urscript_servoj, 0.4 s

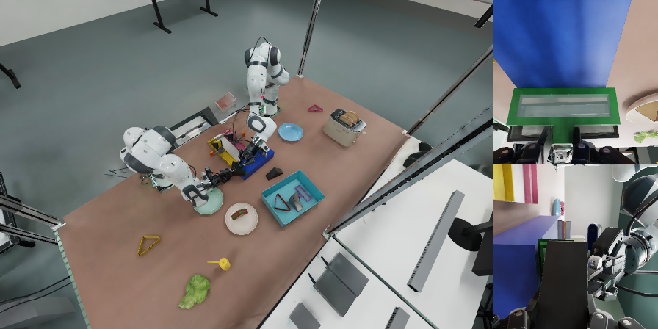R joints -5 33 18 -152 113 97 82, 324 -172 103, 21 98 1, 0 -1 100, 45. L joints -80 30 23 -113 -114 145 -51, 330 -118 130, -2 -79 -61, 100 -3 1, 22. Camera 871 -572 1204, -40 38 -83, 68 73 0
servoj([-0.0898, 0.5772, 0.3186, -2.6590, 1.9689, 1.6942, 1.4298]) # right
rq_move(119) # right
servoj([-1.3915, 0.5253, 0.3985, -1.9768, -1.9952, 2.5272, -0.8969]) # left
rq_move(189) # left

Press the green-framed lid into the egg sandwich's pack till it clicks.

servoj([-0.0898, 0.5772, 0.3186, -2.6590, 1.9689, 1.6967, 1.4317]) # right
rq_move(240) # right
servoj([-1.3911, 0.5161, 0.4006, -1.9845, -1.9941, 2.5251, -0.9021]) # left
rq_move(254) # left
